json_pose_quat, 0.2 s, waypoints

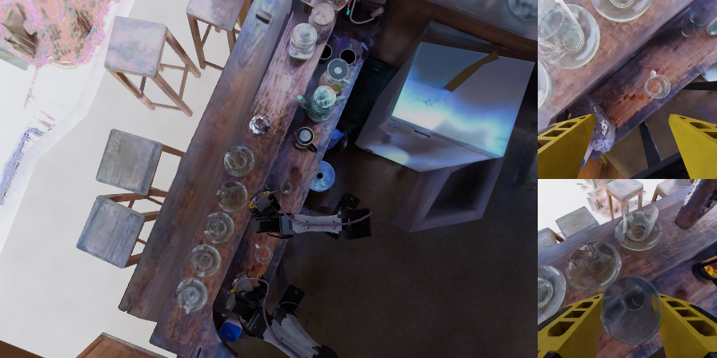R 348 -112 248, 65 -24 -72, -35 -94 -1, 56. L 208 207 241, 35 -22 -91, -51 -86 1, 93. Camera 321 -142 1590, 3 -5 -100, -85 -52 0
{"right": {"position": [0.348, -0.112, 0.248], "rotation": [0.064, 0.912, -0.167, 0.368], "gripper": 0.056}, "left": {"position": [0.208, 0.207, 0.241], "rotation": [0.061, 0.944, -0.255, 0.200], "gripper": 0.093}}

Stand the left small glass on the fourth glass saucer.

{"right": {"position": [0.388, -0.087, 0.250], "rotation": [-0.012, 0.930, -0.039, 0.366], "gripper": 0.050}, "left": {"rotation": [0.062, 0.944, -0.255, 0.201], "gripper": 0.094}}
